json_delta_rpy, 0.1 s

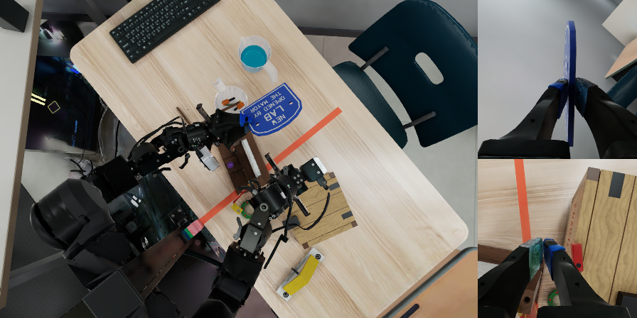R 377 -55 188, 53 -4 -85, -8 -100 0, 0. L 352 105 312, 81 -43 41, 1 -68 -73, 5. Camera 251 21 1074, 4 5 -100, 78 -62 0

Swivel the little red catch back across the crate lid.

{"left": {"position": {"x": -3.8, "y": -12.2, "z": -1.7}, "rotation": {"roll": 2.2, "pitch": -2.0, "yaw": 0.0}, "grip": 0.00}}
